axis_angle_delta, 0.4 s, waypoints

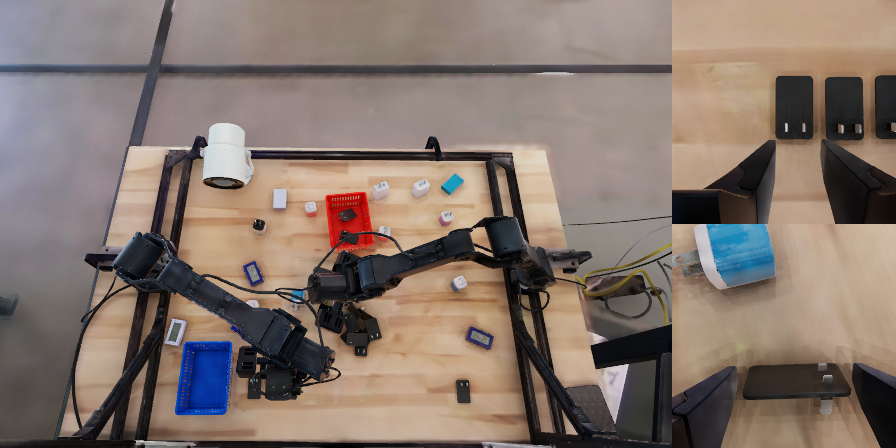R -38 26 20, 13 39 -91, 95 -31 0, 62. L -225 116 70, -26 0 -96, 1 100 0, 23. Camera -302 15 1041, 41 -1 -91, 0 -100 1

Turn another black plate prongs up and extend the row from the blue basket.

right position: 0.1 0.1 -0.1; rotation: 0.94 0.32 -0.13 0.2; gripper: 4.3
left position: 0.0 0.0 0.0; gripper: 2.2
